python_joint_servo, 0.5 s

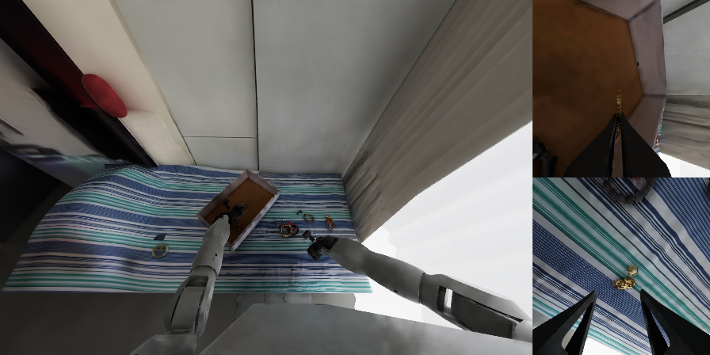R joints -18 -44 72 81 -47 -42 -5, 363 -219 58, 11 10 -99, 66 -75 0, 64. L joints 10 8 -2 -46 53 28 16, 611 209 83, 67 -45 -59, 27 -59 76, 7. Torso joints -205. Base. Camera 159 58 1041, 59 0 -81, 0 -100 0
right.servo_j([-0.309, -0.772, 1.249, 1.410, -0.813, -0.734, -0.091])
right.gripper.move(0.064)
left.servo_j([0.169, 0.137, -0.034, -0.811, 0.921, 0.483, 0.280])
left.gripper.move(0.007)
torso.move(-0.205)
base.move(0.000, 0.000, 0.000)

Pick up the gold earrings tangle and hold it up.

right.servo_j([-0.314, -0.772, 1.258, 1.377, -0.808, -0.713, -0.074])
right.gripper.move(0.063)
left.servo_j([0.184, 0.137, -0.042, -0.773, 0.915, 0.462, 0.306])
left.gripper.move(0.001)
